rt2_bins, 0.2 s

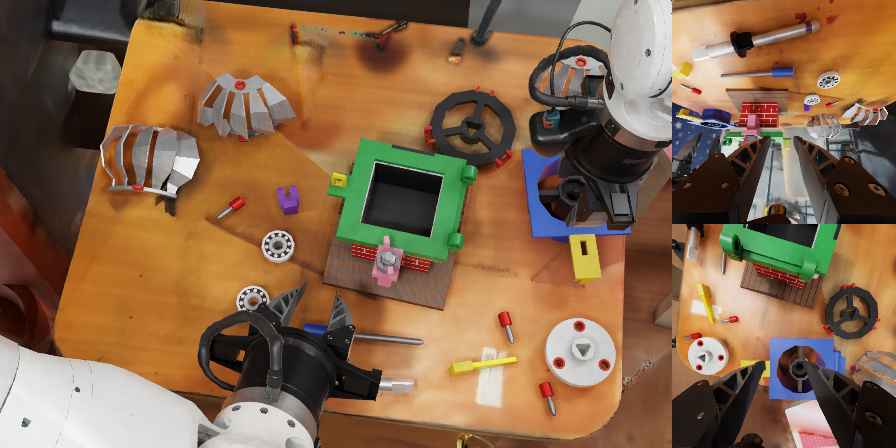R 472 -224 92, -3 14 -99, 100 3 -2, 51. L 365 28 115, 81 -21 -55, 26 97 1, 30. Camera 95 19 924, 39 -1 -92, -2 -100 0

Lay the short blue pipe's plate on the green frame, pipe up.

0 135 125 125 120 126 127 96 128 128 128 128 128 128 162
